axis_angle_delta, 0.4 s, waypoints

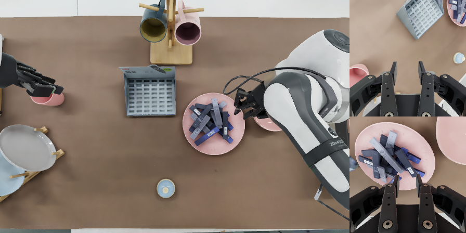R 533 -216 128, -27 29 -92, -45 -88 -15, 31. L 591 314 267, -4 -41 -91, -62 -71 35, 40. Camera 439 -1 854, 12 0 -99, -1 -100 0

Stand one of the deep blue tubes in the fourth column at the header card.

right position: 0.0 1.8 -1.8; rotation: 0.50 0.36 -0.79 2.2; gripper: 3.1
left position: 3.1 -2.2 -1.7; rotation: -0.50 -0.47 -0.73 16.4; gripper: 4.0
